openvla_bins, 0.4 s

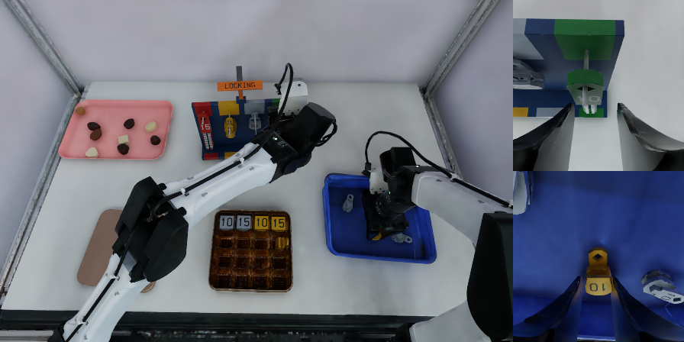R 293 151 738, -1 41 91, 100 -7 4, 22. L 69 -109 753, -6 -57 82, 100 -8 2, 40. Camera 737, 0 -49 -87

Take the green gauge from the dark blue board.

128 123 119 128 128 128 0 128 124 130 128 128 128 114
